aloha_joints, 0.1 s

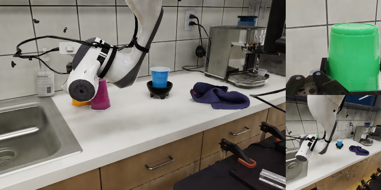R joints 33 50 2 -95 -119 107 -34, 747 276 188, 92 -38 1, -38 -92 0, 73. Camera -131 572 385, 79 -50 -35, -54 -84 0
[0.578, 0.866, 0.038, -1.652, -2.077, 1.872, -0.596, 0.84]

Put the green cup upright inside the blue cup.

[0.572, 0.890, 0.038, -1.634, -2.091, 1.891, -0.581, 0.84]
